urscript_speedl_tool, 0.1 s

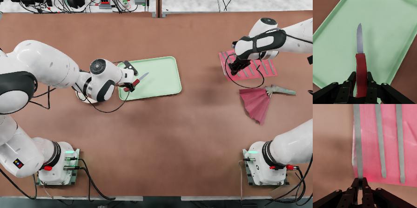R 452 972 570, -7 99 -14, 97 10 23, 11. L -152 967 486, 25 94 24, 63 2 -77, 27. Camera 1028, -1 93 36, 100 1 0

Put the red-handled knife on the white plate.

speedl(in_tool([-0.005, -0.060, -0.065, 0.25, -0.19, 0.23]), a=5) # right
rq_move(255) # right
speedl(in_tool([0.025, 0.023, -0.054, 0.10, 0.05, -0.32]), a=5) # left
rq_move(255) # left
